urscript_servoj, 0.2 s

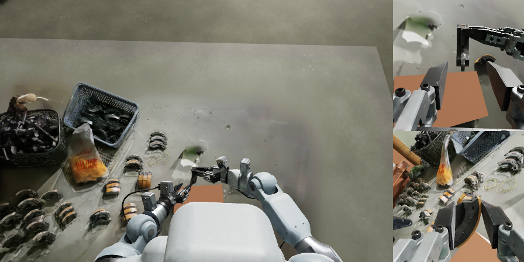R joints -55 64 -4 82 42 -24 -38, 430 56 212, 29 90 -34, 68 -44 -59, 29. L joints 96 -62 -17 -122 -50 25 -11, 355 93 243, 69 -43 -58, -14 -86 48, 43. Camera -1 30 1442, 45 2 -89, 3 -100 -1
servoj([-0.9578, 1.1168, -0.0693, 1.4298, 0.7310, -0.4169, -0.6566]) # right
rq_move(183) # right
servoj([1.6720, -1.0899, -0.3048, -2.1314, -0.8778, 0.4435, -0.1864]) # left
rq_move(148) # left

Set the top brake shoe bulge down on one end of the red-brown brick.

rq_move(255) # right
servoj([1.6424, -1.1003, -0.2883, -2.1025, -0.8703, 0.4408, -0.1864]) # left
